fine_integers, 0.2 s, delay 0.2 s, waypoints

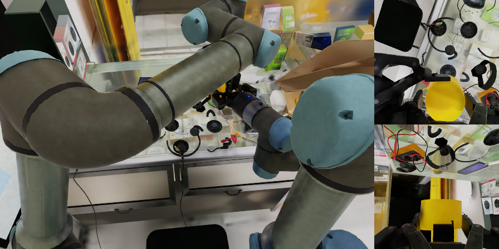R 532 -116 242, 90 33 -28, -34 94 0, 67. L 531 -116 243, -7 -3 -100, 94 34 -7, 68. Camera -57 61 831, 60 -6 -80, -9 -100 0
53232,-11576,24242,-3225,18381,2443,6655,53127,-11639,24291,-17776,-25385,929,6833

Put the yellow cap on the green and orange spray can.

53204,-11549,24339,-3214,18374,2449,3251,53107,-11589,24343,-17787,-25384,896,2830
